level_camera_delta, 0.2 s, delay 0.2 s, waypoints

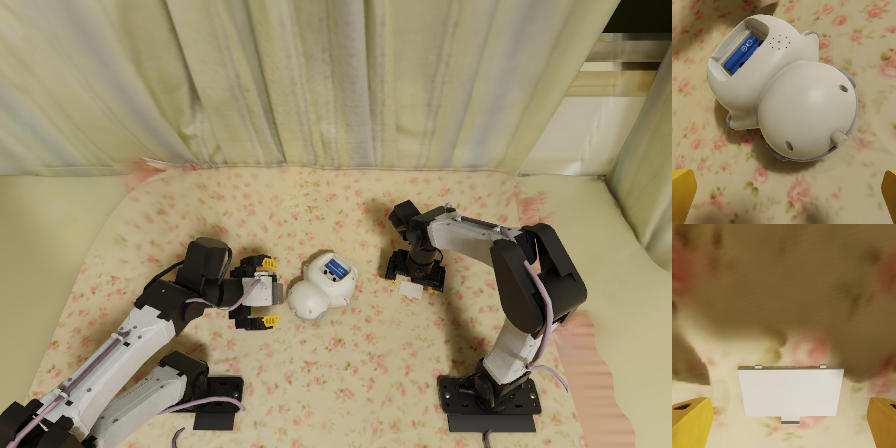R 176 855 419, -1 100 -2, 96 0 -28, 77. L -143 756 351, 69 66 31, 6 38 -92, 93. Camera 877, -1 82 57, 100 1 0

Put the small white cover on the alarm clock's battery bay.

R501515501500500499499 L502507491549551520501
